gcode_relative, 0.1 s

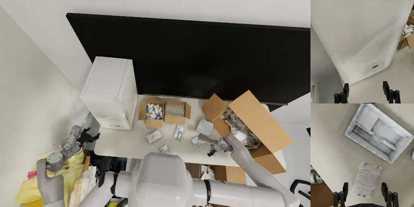R 236 -394 49, 0 1 -100, 89 -46 0, 69. L 261 438 270, 75 -31 -58, -39 -92 -3, 70. Camera 60 40 1164, 44 1 -90, 6 -100 2

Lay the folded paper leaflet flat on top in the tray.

T1 G91 G1 X0.2 Y-4.2 Z-9.3 A-0.2 B-0.3 C-5.6 S69.9
